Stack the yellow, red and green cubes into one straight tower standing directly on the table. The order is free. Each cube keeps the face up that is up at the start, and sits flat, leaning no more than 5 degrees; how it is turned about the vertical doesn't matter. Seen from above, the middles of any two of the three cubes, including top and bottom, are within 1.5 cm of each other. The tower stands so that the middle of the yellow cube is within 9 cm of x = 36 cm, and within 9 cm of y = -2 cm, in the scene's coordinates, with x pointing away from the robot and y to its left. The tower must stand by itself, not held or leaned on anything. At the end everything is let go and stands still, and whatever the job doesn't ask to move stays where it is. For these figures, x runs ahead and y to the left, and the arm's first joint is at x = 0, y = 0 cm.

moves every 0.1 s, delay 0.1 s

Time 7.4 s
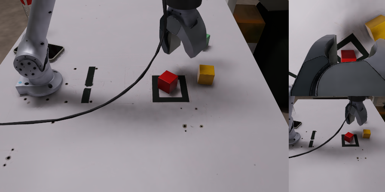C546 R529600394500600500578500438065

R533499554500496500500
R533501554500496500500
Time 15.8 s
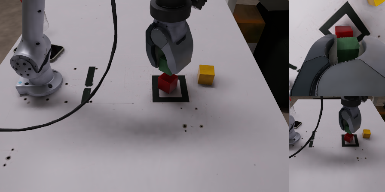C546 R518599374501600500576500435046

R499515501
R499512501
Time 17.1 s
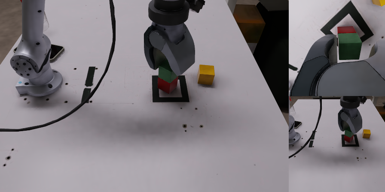C546 R517600376500600500577500436065

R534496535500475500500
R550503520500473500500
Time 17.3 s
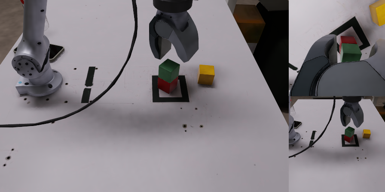C546 R522598384500600500586500449065

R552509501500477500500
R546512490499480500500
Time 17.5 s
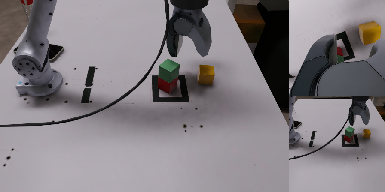C546 R532598387500600500595500467065

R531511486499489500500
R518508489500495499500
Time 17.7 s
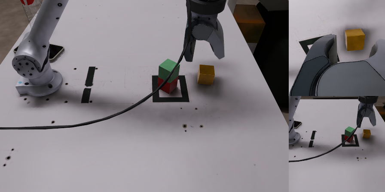C546 R540601385500600500598500480065

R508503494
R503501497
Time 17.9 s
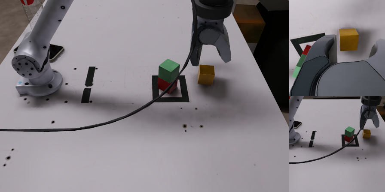C546 R543602383500600500599499483065

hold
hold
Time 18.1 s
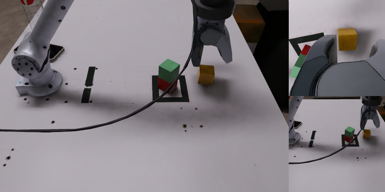C546 R544602382501600500599499483065

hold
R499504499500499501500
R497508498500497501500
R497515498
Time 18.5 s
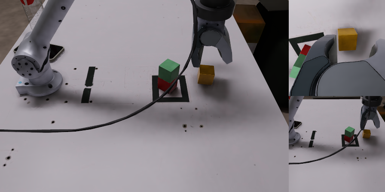C546 R543603382500600500599500484065

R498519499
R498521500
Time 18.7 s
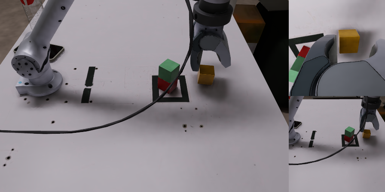C546 R543606382500600500599500486065

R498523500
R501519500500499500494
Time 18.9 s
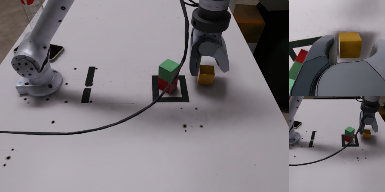C546 R543611382501600500599499486065

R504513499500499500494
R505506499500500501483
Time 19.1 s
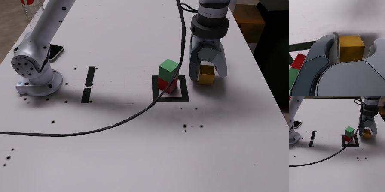C546 R544614382501600500599499486062

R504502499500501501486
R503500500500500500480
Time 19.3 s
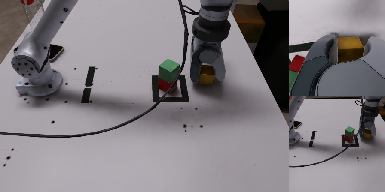C546 R544615382500600500599500486051

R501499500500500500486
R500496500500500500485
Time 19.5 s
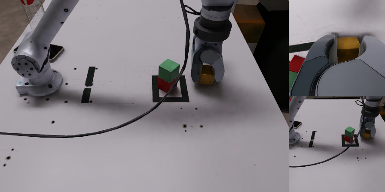C546 R545615382500600500599500486046

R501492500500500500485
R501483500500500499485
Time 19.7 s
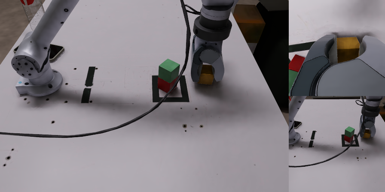C546 R545614382499600500599501486046

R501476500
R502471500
